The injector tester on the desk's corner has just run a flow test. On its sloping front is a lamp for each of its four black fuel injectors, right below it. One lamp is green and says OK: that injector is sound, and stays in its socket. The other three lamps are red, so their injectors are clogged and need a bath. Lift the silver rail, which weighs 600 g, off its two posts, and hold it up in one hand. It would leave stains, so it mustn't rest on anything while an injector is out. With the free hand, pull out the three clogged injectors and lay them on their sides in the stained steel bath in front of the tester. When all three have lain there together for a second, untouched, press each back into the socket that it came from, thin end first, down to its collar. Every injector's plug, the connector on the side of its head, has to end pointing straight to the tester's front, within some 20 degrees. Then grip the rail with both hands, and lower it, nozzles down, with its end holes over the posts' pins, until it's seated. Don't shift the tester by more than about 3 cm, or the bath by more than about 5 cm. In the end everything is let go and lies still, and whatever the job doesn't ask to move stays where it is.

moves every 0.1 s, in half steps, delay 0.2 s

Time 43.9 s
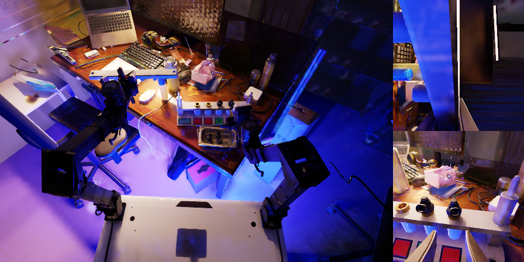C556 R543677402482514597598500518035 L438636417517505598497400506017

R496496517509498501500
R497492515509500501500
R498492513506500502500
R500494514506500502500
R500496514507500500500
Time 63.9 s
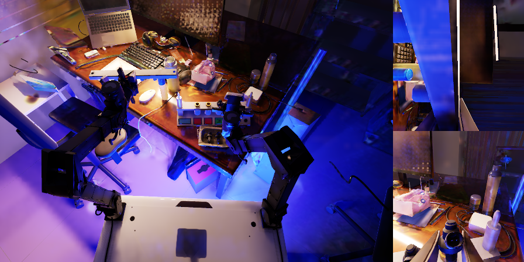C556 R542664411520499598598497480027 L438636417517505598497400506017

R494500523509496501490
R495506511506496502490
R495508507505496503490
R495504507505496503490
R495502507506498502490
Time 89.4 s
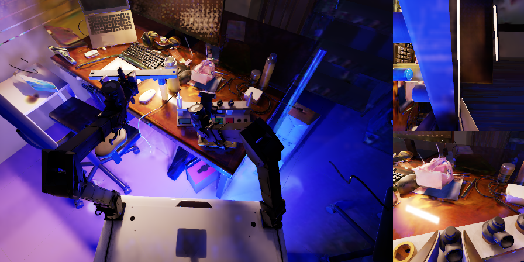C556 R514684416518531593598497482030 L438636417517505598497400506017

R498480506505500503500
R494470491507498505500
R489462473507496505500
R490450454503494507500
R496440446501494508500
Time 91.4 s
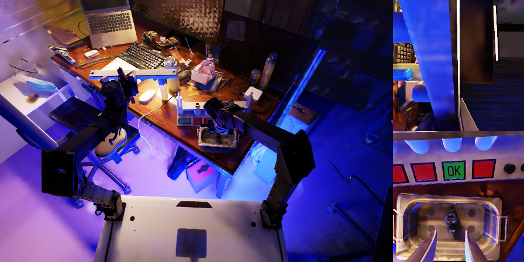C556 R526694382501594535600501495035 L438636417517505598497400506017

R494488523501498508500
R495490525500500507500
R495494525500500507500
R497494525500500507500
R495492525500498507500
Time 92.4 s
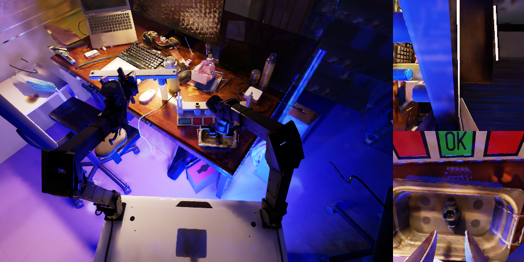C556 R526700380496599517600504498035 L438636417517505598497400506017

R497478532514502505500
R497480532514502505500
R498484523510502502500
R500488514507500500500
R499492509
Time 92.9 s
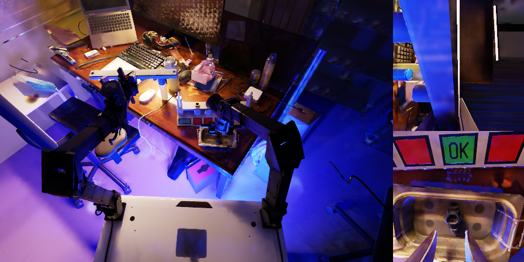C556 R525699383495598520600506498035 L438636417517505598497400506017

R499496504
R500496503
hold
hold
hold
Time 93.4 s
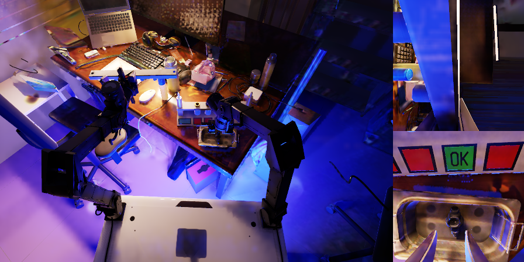C556 R525698384495597522600506498035 L438636417517505598497400506017

hold
R502510504501502498500
R503520507501504496500
R503528507499504494500
R504534505496502495500
R503532502495502497500
R502528501493502495500
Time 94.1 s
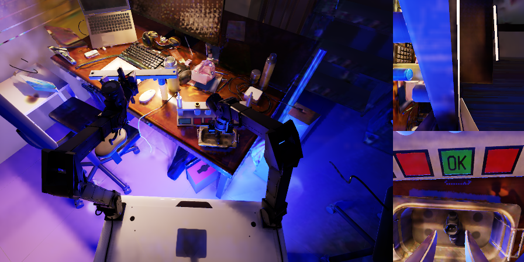C556 R525701385498597523600503497035 L438636417517505598497400506017

R501526498493502495500
R501516498
R501514498
R503518500497502498500
R503522500495502497500
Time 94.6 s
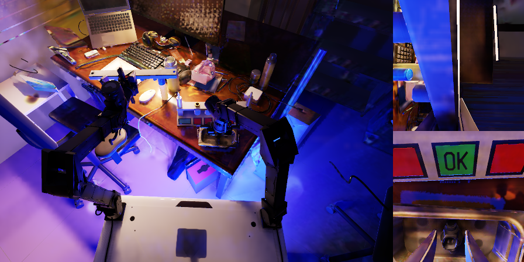C556 R525705386500598520600501497035 L438636417517505598497400506017

R502520497494502498500
R502512497
R501506498
R500506497
R500506497
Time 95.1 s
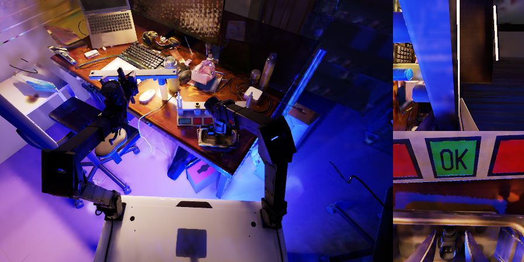C556 R526707386501598519600500497035 L438636417517505598497400506017

R498508496
R498506496
hold
hold
hold
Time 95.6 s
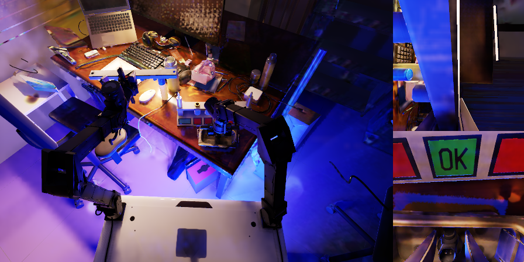C556 R526708385501598518600500496035 L438636417517505598497400506017

R501500498498500499465
R501500498500500500465
R500500500500500500473
R500500500500500500473
R500500500500500500473
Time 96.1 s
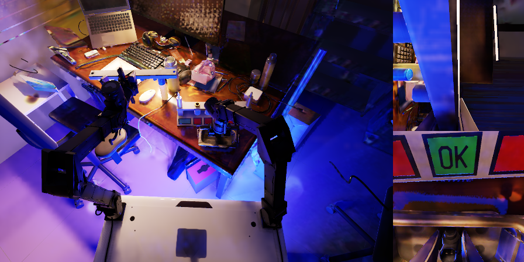C556 R526708385501598517600500496027 L438636417517505598497400506017

R500484500503500502490
R500466497509500504490
R498454496513500506490
R498452499513500506490
R497442498516498509490
R495428494520498509490
R481418503530498502490
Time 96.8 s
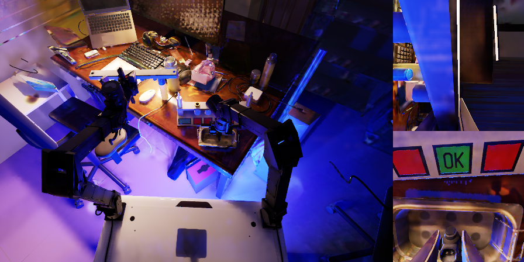C556 R526699384496597525600505496027 L438636417517505598497400506017

R469418513538500495490
R465422522545502492490
R468422529547504492490
R469434534548504494490
R470444535547504496490
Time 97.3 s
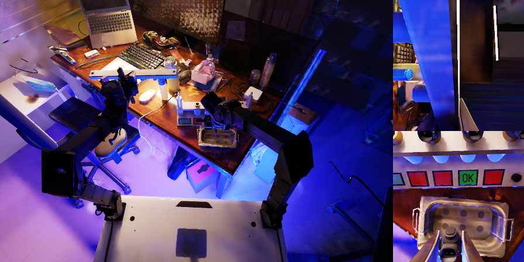C556 R518679386498585553600502500027 L438636417517505598497400506017

R474454538548502497490
R473460539550502498490
R471460541550500498490
R471458541550500501490
R471458541550500501490
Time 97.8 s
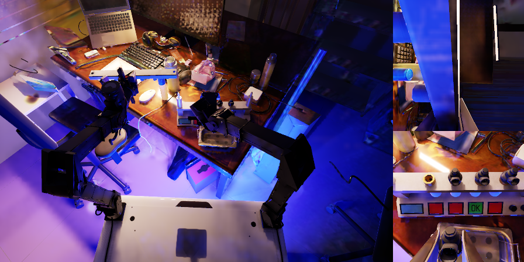C556 R512673392500565576600500501027 L438636417517505598497400506017

R471458541550500501490
R471460538550502501490
R472462537550502501490
R472460544549500503490
R472460551549500503490
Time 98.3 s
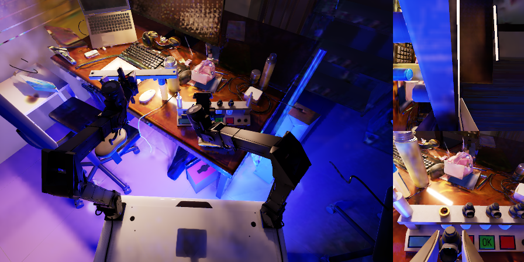C556 R505667400498534594600498503027 L438636417517505598497400506017

R482472561535502502490
R495482560520502502490
R499486553510500502490
R495488538508498503490
R494500523506498502490
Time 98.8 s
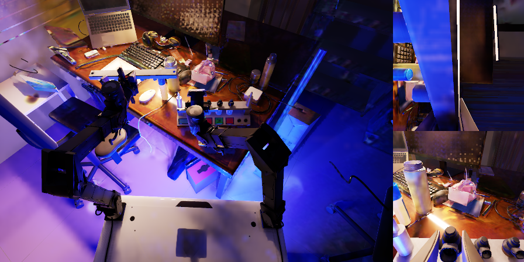C556 R501665413498514599600497502027 L438636417517505598497400506017

R495506514505500503490
R496508509505500503490
R497502508505500503490
R498500506507500505490
R498500506505500503490
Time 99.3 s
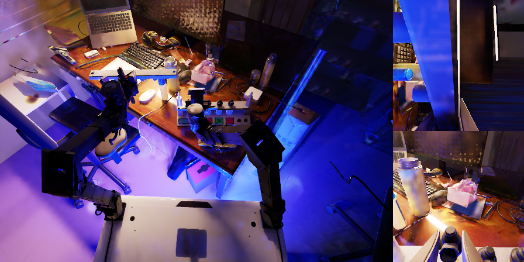C556 R501669416498513599600497502027 L438636417517505598497400506017

R498502506
R499504504
R498498503
R499492502
R499488502
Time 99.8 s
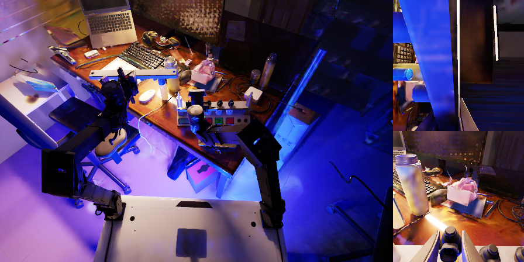C556 R501672417498513599600497502027 L438636417517505598497400506017

R499488502
R499490502
R499488502
R499492502
R499494502
R500496500
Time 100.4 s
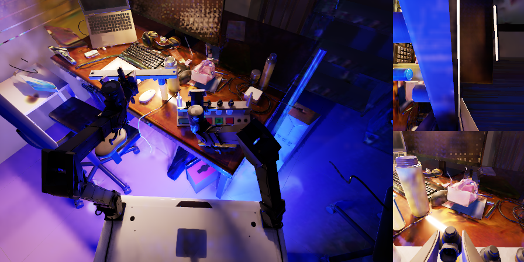C556 R501671417498512599600498502027 L438636417517505598497400506017

hold
hold
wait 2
R498504499503500500505
R497508498504500501500
R497522498
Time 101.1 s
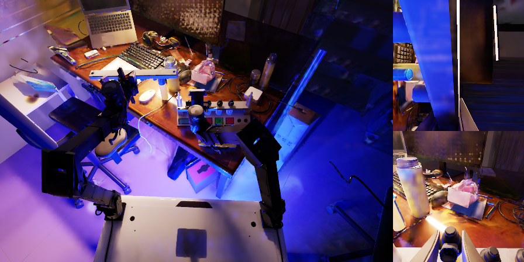C556 R501670417498511599600499502027 L438636417517505598497400506017

R497532498
R500536497497500498500
R500536497
R500532497
R501534496497500498500
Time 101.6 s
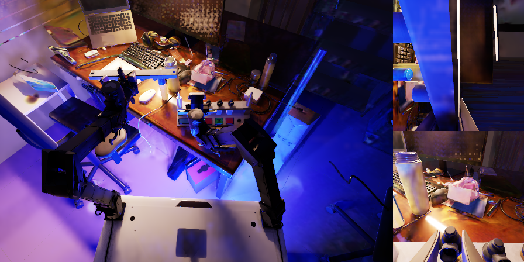C556 R500676417498510599600499503027 L438636417517505598497400506017

R499532494
R498528496496500495500
R498534496493500493500
R498538496493500493500
R499540494492500494500
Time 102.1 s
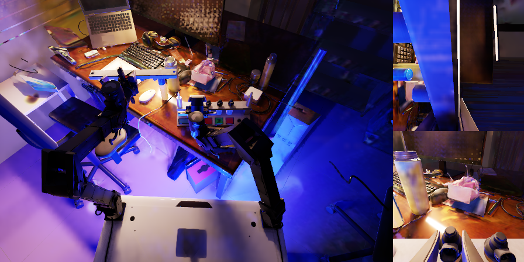C556 R501678417498508600600500502027 L438636417517505598497400506017

R499542494490498493500
R499540494491498492500
R499538494491498492500
R499538494491498492500
R499534494490498493500
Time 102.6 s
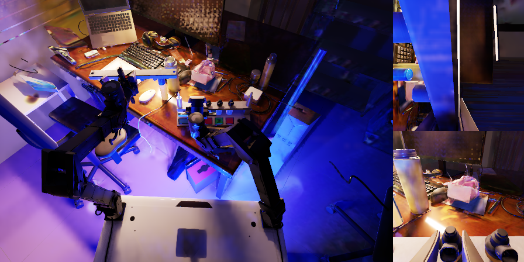C556 R501679417498507600600500502027 L438636417517505598497400506017

R499532494490500493500
R499532494491500492500
R499530494491500492500
R499528494490498493500
R499526494492498494500
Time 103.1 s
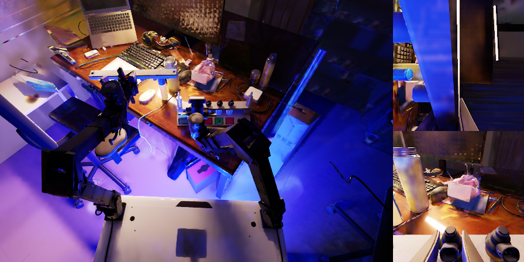C556 R501680417498508600600500502027 L438636417517505598497400506017

R499526494493500493500
R500524497493500493500
R498524496493498493500
R498524496493498493500
R501524496493498493500
R501524496493500493500
R500524497493500493500
R498524496493498493500
R498524496493498493500
R500524497493500493500
R500508497497500498514
R498490499500500500508
R496478502505498503500
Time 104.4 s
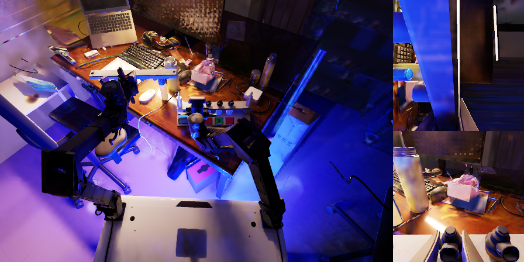C556 R501682416499510599600498501032 L438636417517505598497400506017

R495480504505496503500
R496476485505496503500
R496470468505494503500
R504458449506492509500
R512442440510494514500
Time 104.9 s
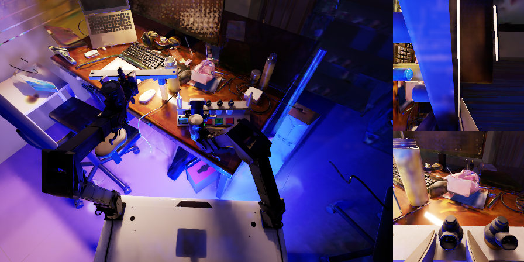C556 R500683413497513599600496504036 L438636417517505598497400506017

R511434456512496518500
R534428480513500534500
R561428493514504546500
R550434501515506542500
R548430502514506544500
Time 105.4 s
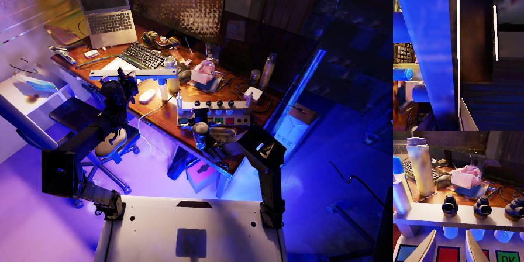C556 R507680402491515598600504508036 L438636417517505598497400506017

R557428498513504548500
R549432503513504541500
R540440501513502538500 L530502502
R540442499513502538500 L560506501
R549438500514504539500 L579508502
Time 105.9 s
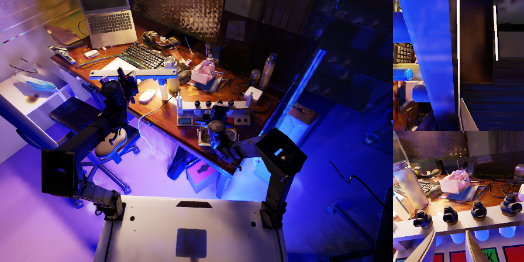C556 R520675400491513599596529505036 L440637417516505599497400506017

R535442502513504531500 L555502502
R533442501513502531500 L547498503
R542440500513502534500 L553498505503494500490
R550438498514504536500 L570500505
R533442501514504529500 L555500502
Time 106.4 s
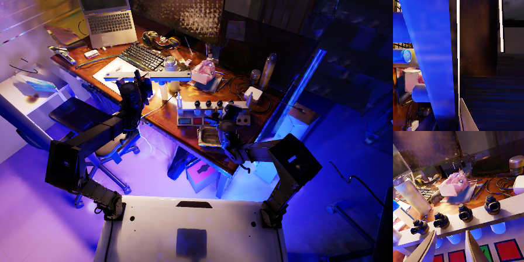C556 R529673399491513599590544502036 L454639417516506599497400506017

R527446504514502529500 L550502501
R528448502513502534500 L557502503
R532444503515502537500 L571504503
R521446505515502530500 L554502499
R518446505515502530500 L550502501
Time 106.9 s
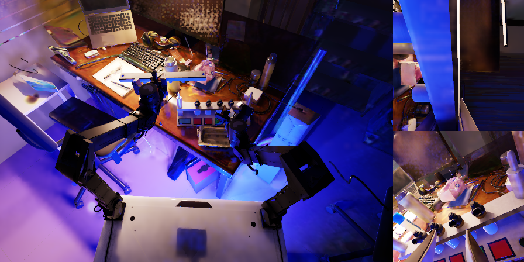C556 R537671398491512599580560500036 L471640418517506598497400506017

R518446505514502532500 L557500503501496498490
R521446508515502535500 L571504503
R515450506515502527500 L557506498
R513450506515502527500 L552506499
R514448507517502531500 L557504503
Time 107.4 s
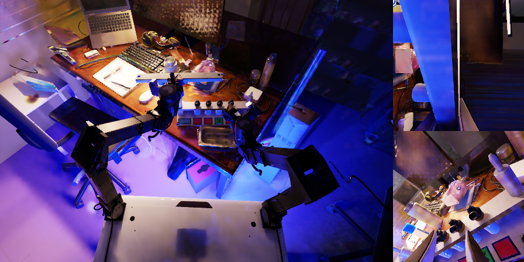C556 R540670398490511599568573498036 L486642417519505598497400506017

R517448507518502534500 L569506502
R513446506518502527500 L557508498
R511444508517502529500 L556508497
R514442507517502531500 L560506501
R514444507518504534500 L570510500
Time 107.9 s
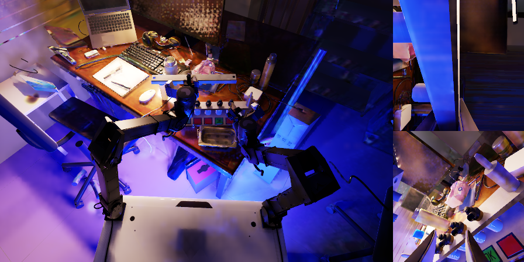C556 R542671399489511599555583497036 L500643418518504598496400505017

R510446507518502527500 L556512497
R511446508518502530500 L550526498
R513446509518502534500 L550534501
R513446509518502534500 L550538501
R510448507517502524500 L535524495
